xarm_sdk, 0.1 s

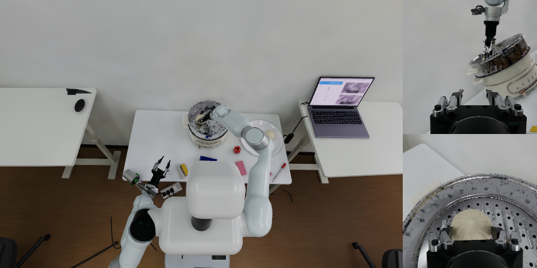R 746 -5 180, 40 40 -83, 70 -72 -1, 70. L 415 213 214, 94 -34 -8, -33 -79 -51, 43. Camera -128 10 1465, 50 -1 -86, 0 -100 1
right.set_servo_cartesian([746.3, -5.0, 180.3, -179.5, -34.4, 43.9])
right.set_gripper_position(717)
left.set_servo_cartesian([415.2, 213.2, 214.0, -99.1, -59.1, -102.3])
left.set_gripper_position(436)

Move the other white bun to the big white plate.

right.set_servo_cartesian([750.6, -10.9, 233.4, -179.8, -34.8, 43.6])
right.set_gripper_position(702)
left.set_servo_cartesian([437.8, 194.2, 228.3, -107.9, -52.0, -101.5])
left.set_gripper_position(372)
